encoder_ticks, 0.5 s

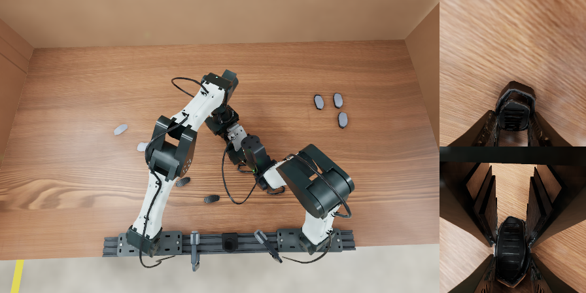R joints 35 112 31 49 0 -2, 348 -12 15, 70 49 -52, 57 -82 0, 30. L joints -29 141 117 -73 15 -61, 370 5 22, -23 -14 -96, 56 -83 -2, 22. Camera 19 0 903, 32 3 -95, -2 -100 -4
2449,3324,2397,2602,2046,2030,30,1718,3657,3376,1216,2217,1351,22

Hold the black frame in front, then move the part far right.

2449,3325,2400,2591,2047,2029,25,1718,3665,3388,1204,2214,1350,37
